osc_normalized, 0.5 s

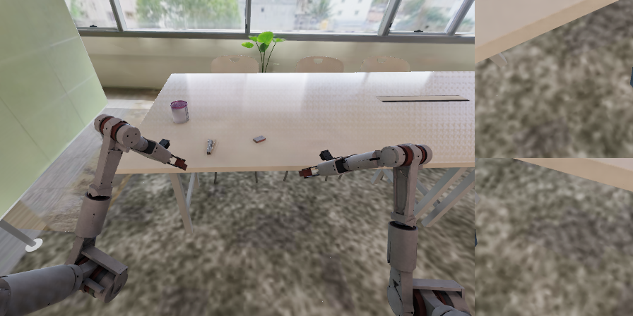R 653 -268 55, 64 21 -74, 32 -95 2, 78. L 678 223 66, 51 -22 -83, -40 -91 0, 78. Base. Head 0 40. Camera 111 1 569, 77 -1 -64, -1 -100 0

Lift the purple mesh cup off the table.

[-0.089, 0.331, 0.602, 0.000, 0.032, 0.190, -1.00, 0.619, -0.239, 0.478, -0.043, -0.093, -0.150, -1.00, 0.000, 0.000, 0.000, 0.000, 0.000]
